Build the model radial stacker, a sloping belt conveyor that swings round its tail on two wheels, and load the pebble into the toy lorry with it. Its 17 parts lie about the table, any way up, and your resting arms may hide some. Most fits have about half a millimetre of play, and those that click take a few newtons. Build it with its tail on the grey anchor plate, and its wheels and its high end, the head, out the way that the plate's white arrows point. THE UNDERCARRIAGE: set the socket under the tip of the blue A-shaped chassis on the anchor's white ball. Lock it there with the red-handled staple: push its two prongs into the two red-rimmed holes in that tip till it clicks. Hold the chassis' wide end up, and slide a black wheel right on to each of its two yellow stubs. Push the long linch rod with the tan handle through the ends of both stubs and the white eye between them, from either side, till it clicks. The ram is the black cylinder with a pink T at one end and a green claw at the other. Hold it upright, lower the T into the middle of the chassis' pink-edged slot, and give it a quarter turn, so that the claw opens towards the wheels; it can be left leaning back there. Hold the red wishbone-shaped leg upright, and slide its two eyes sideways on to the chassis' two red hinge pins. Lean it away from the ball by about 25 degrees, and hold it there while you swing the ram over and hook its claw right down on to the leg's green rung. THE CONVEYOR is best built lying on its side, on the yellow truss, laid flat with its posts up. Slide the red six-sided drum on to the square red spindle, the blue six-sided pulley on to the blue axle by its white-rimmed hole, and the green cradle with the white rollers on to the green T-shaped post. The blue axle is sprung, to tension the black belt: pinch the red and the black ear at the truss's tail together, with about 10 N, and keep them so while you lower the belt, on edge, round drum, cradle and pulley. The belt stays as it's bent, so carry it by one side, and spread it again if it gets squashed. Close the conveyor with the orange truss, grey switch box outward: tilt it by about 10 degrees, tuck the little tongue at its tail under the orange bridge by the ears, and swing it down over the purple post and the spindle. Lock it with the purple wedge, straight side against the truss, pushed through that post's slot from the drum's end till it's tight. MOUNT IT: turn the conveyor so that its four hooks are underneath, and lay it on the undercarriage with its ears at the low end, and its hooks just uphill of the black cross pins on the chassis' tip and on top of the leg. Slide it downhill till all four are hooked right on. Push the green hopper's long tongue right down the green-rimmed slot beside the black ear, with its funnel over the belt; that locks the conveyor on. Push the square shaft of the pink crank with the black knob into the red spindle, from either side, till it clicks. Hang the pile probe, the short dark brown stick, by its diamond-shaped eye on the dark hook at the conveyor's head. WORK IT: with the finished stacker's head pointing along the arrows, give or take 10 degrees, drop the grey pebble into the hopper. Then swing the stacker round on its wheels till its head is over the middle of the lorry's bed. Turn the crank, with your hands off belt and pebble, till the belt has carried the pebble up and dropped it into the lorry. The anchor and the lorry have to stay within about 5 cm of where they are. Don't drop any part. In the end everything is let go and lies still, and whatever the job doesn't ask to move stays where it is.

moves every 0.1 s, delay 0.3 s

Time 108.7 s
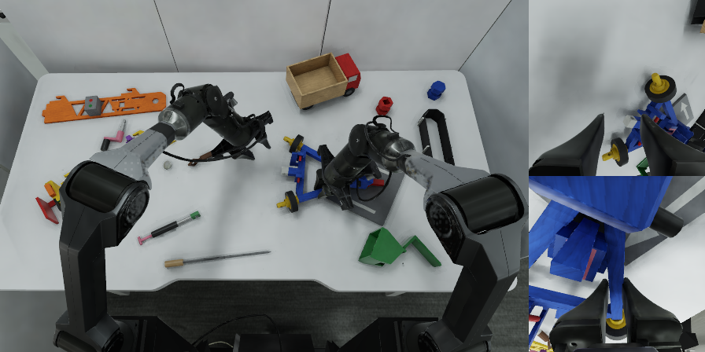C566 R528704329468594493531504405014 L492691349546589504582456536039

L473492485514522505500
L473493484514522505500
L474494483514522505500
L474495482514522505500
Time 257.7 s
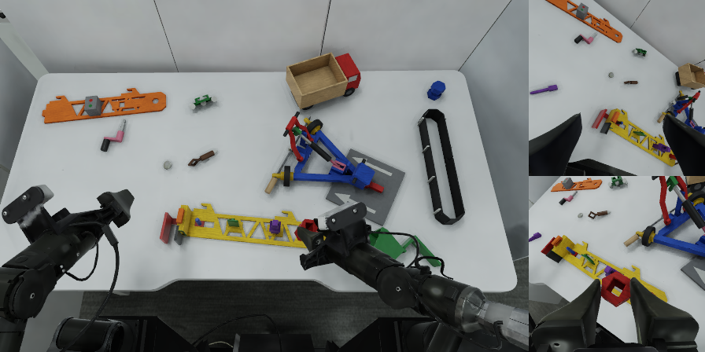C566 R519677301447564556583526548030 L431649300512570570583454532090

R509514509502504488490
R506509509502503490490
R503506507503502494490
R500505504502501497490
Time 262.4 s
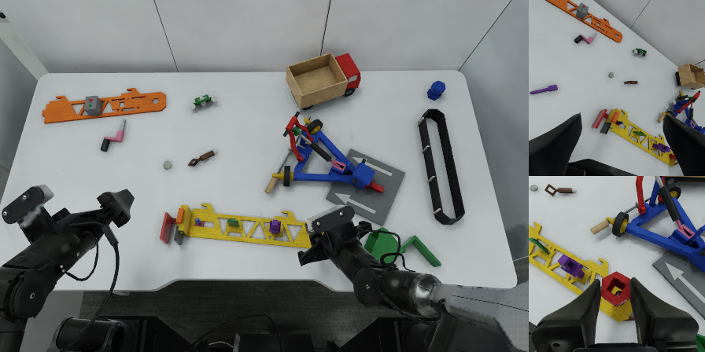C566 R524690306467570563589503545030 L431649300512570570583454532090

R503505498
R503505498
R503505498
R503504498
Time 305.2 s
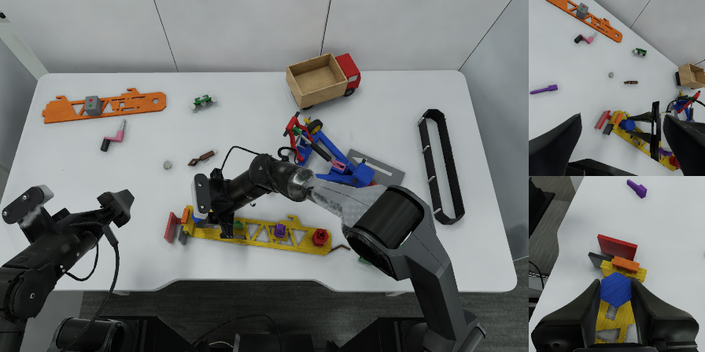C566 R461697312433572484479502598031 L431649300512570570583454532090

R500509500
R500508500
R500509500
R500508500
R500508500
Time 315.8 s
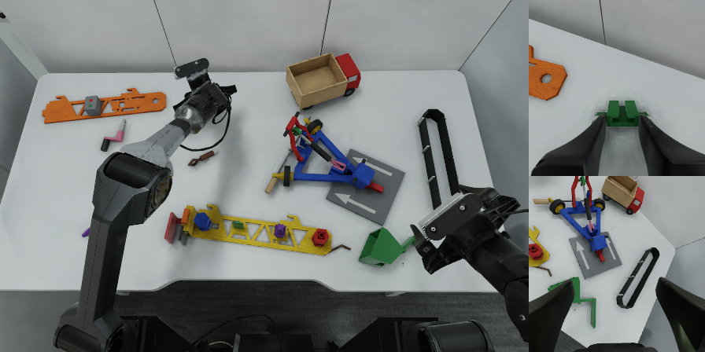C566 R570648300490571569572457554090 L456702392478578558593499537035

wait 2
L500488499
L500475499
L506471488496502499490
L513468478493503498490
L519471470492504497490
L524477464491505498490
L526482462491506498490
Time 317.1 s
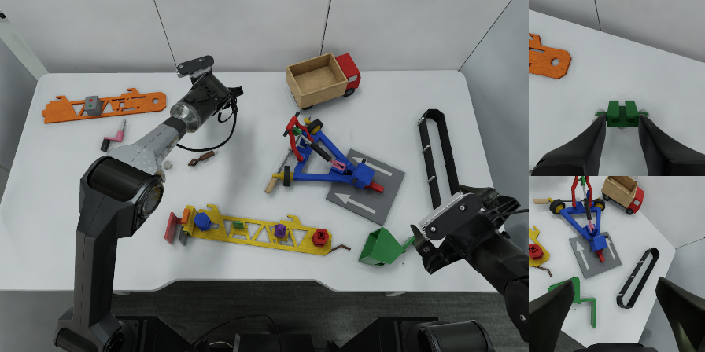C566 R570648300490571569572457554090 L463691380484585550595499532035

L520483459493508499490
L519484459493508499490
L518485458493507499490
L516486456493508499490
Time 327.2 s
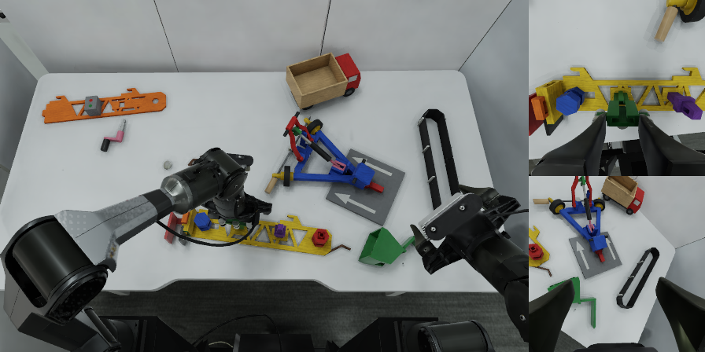C566 R570648300490571569572457554090 L480688309503600501599497486035

L500504499
hold
hold
hold
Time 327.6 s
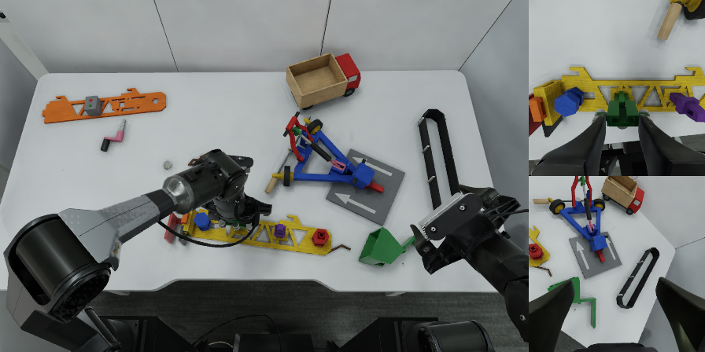C566 R570648300490571569572457554090 L480689309502600500599498486035

hold
L500506500
L500512500
L500515500
L500514500
L500512500501500500490
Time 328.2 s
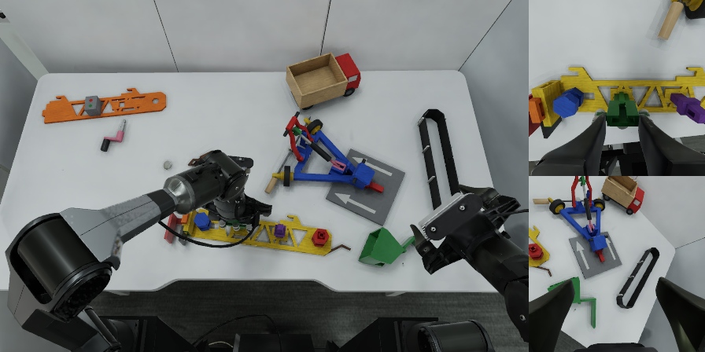C566 R570648300490571569572457554090 L480690309502600500599498486035

L501507501
L501506501
L500507501
L500508502
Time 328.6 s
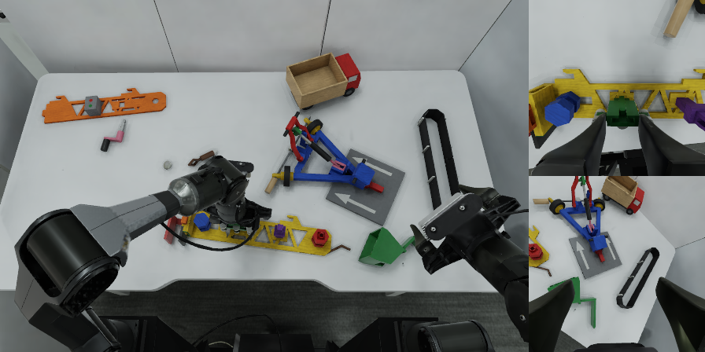C566 R570648300490571569572457554090 L480695308502600500599498486035

L500510502
L500507501
L500504501
L500502501
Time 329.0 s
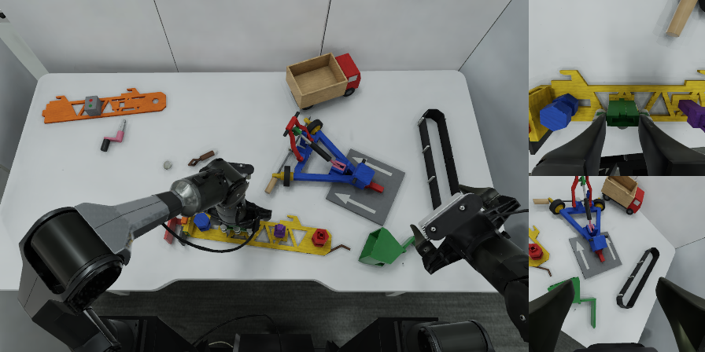C566 R570648300490571569572457554090 L480697308502600500599498486035

hold
hold
hold
L500501501501500500514
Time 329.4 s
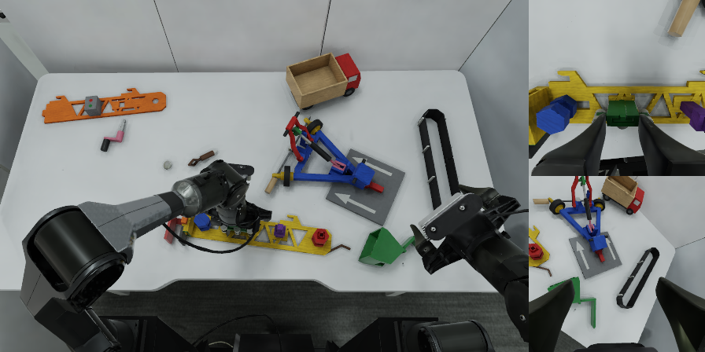C566 R570648300490571569572457554090 L480698308503600500599498486035

L500501501500500500512
L500500501500500500510
hold
hold
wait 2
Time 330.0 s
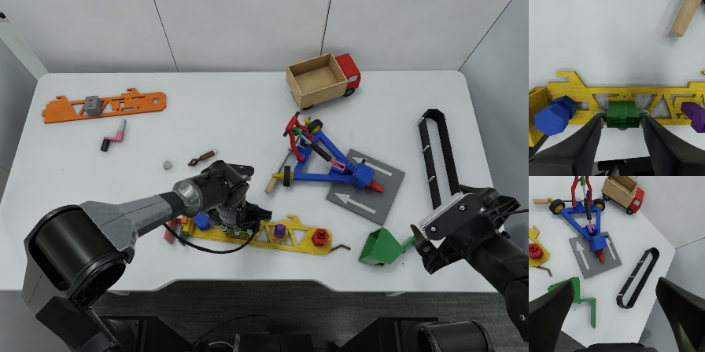C566 R570648300490571569572457554090 L480699309502600500599498486046

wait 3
R504499513494505501460 L500486500
R507499526488510503460 L500473500
R511503537483514505460 L495462503502498498500
R513508540481516505471 L489456505504496496500
R511509528486511503484 L490467504504496497500
R510512524487510503495 L484470506505494496540
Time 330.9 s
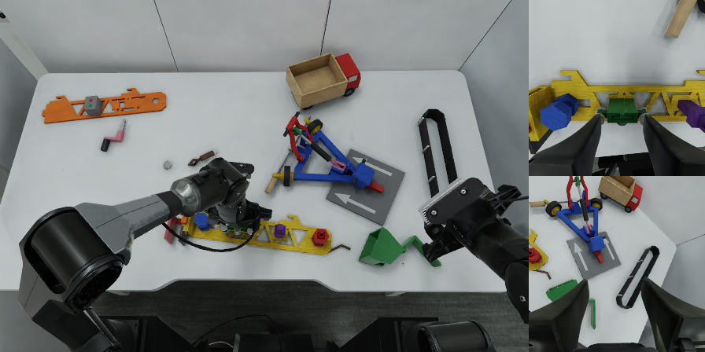C566 R570646303491574567574460554056 L480697309502600500599498486046

R512515524487510503500 L478470506506492495540
R512515526487511503500 L473468508508490494530
R514519528486512504500 L468468505508490493511
R514523528486513504500 L467469502509490493500
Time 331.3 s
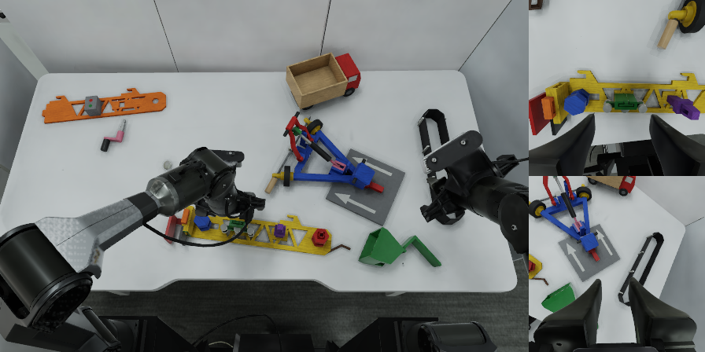C566 R573648315496584554584473548028 L477684311507600506599493490069

R515522526487512503500 L468471501509490494500
R516526526486513503500 L469472499510490494500
R518529527486513503500 L468472498511490493500
R518529524486512503500 L471475498510490494500
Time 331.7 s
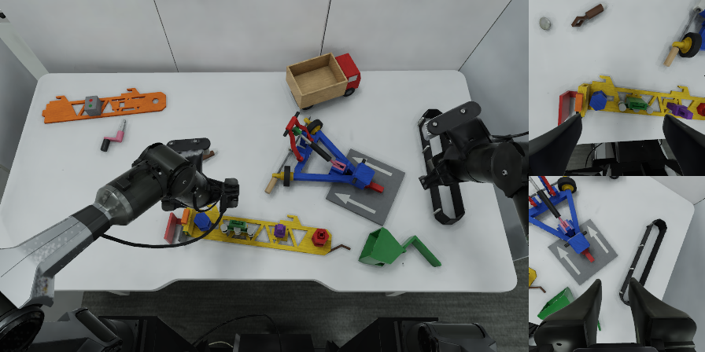C566 R577653325499591542590483540028 L467673313513598517599486501089

R519531522487512503500 L472477497511490494500
R519534520486512503500 L472478496511490494500
R519535520487513503500 L472479494511490494500
R519538518487513503500 L473480493511491494500
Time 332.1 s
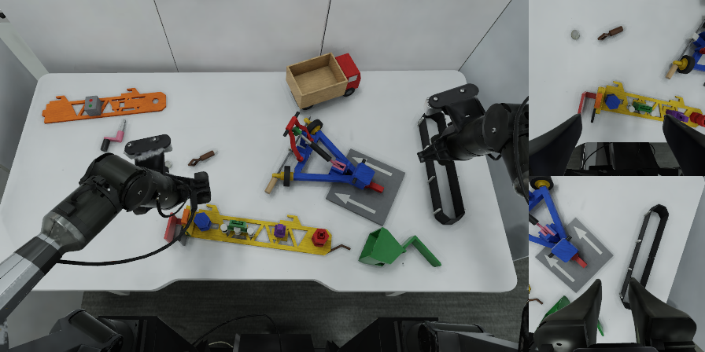C566 R582661334500595530595490529028 L457665312517594529597479510089

R520539516487512503500 L474481492512491495500
R521541514486512502500 L475482490512491495500
R515529507490508501500 L484488494509494496500
R514530505490508501500 L485490493509494497500
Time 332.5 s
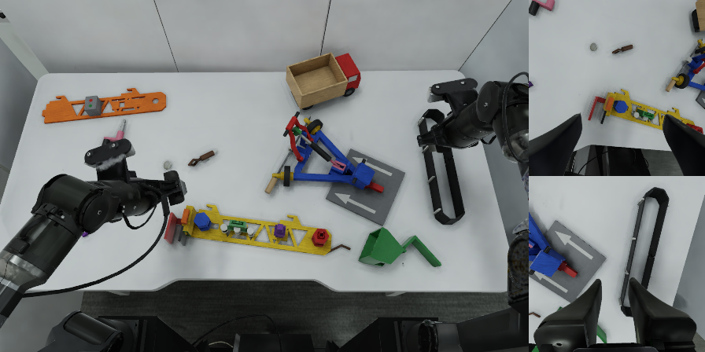C566 R587672342500598518598497517028 L448658309518589542595473518089

R514531504490508502500 L485490492509494497500
R516533505490509502500 L484490491509493497500
R514531502490508502500 L485491493508494497500
R510522500493506501500 L490494496506495497500
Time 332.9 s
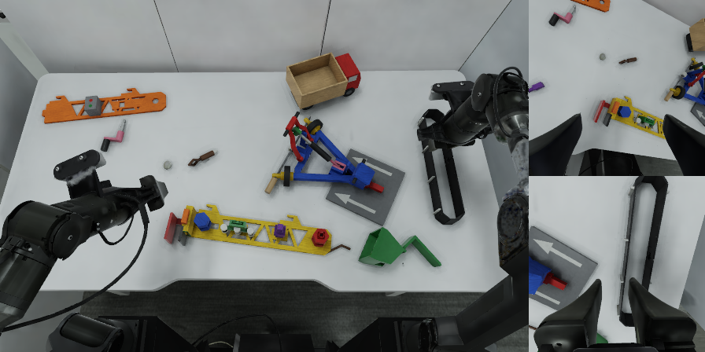C566 R592681346500600509600500508028 L441654306517584552592467522089

R506513498495504501500 L491494495507496498500
R504507496497502500500 L492494494507496498500
R503505496497501500500 L492495494507496498500
R503505495497501500500 L492496496506496498500
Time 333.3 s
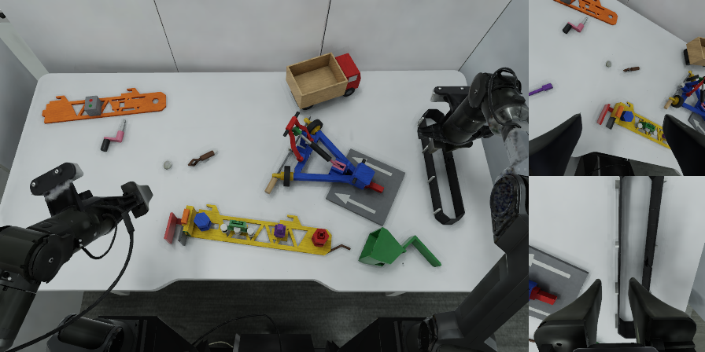C566 R595689349499600502600501500028 L436652304515579559590464526089

R503505495 L493496496506496498500
R503505495 L494496497506497499500
R502504496 L494496496506497499500
R501503497 L494496497505497498500
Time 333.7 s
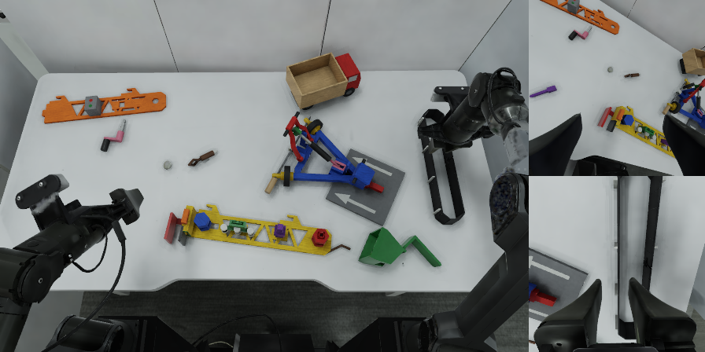C566 R596690349499600501600501499028 L434650301513575565588461527089

L496497499504498499500
L499498500
hold
L501499501
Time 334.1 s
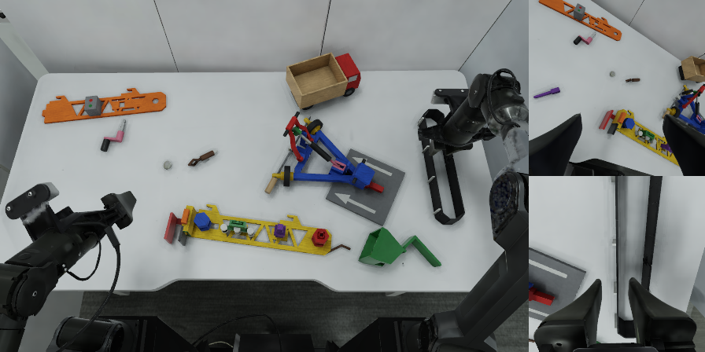C566 R596691348499600499600501499028 L431649300512572569587459529089

L501499501
L501499501
L501499501
hold
hold
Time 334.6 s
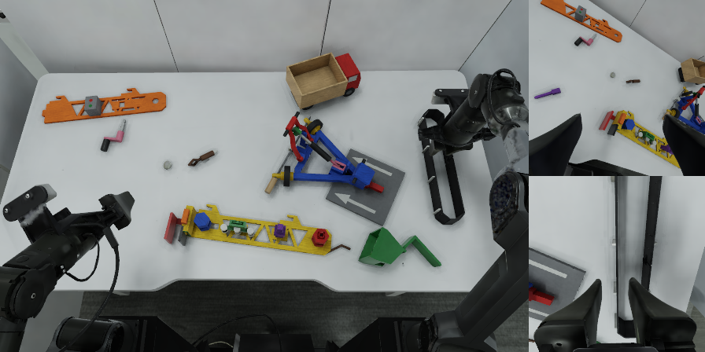C566 R596691348499600499600501499028 L431649300511571569586458529089

hold
hold
R501510500
R502518499
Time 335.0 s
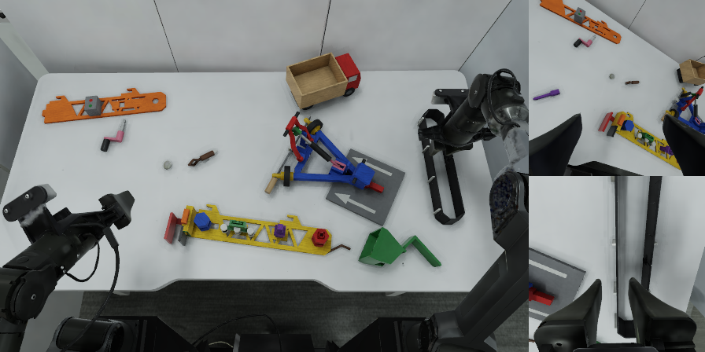C566 R596691348499600499600501499028 L431649300512570570586458528089

R501518499
R501518501
R501516502
R501515502
R501513502
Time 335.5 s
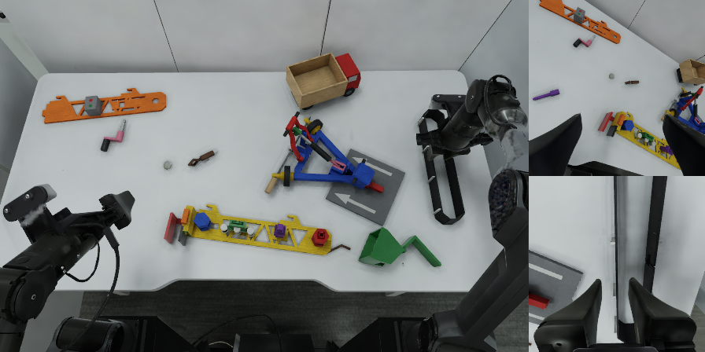C566 R596695347498600497600502498028 L431649300512570570586458528089

R501511502
R500510502
R500510501
R500509501
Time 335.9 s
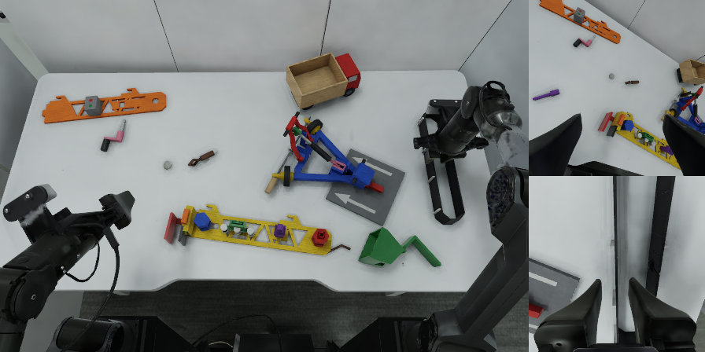C566 R596699347498600497600502498028 L431649300512570570586458528089

R500508501
R500507501
R500505501501500501483
R501503501501500501483
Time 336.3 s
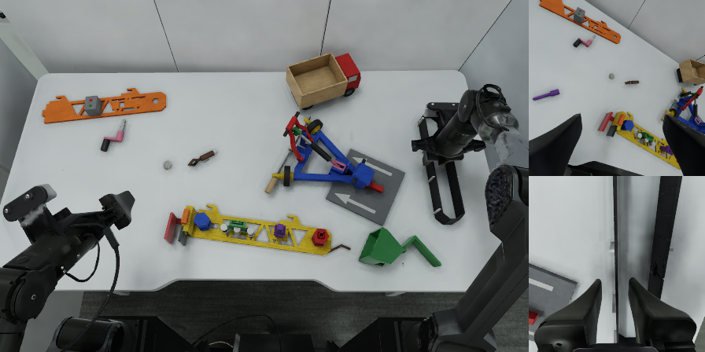C566 R596702347498600497600502498028 L431649300512570570586458528089

R501502501501500500491
R499501502
R498501502
R498501502
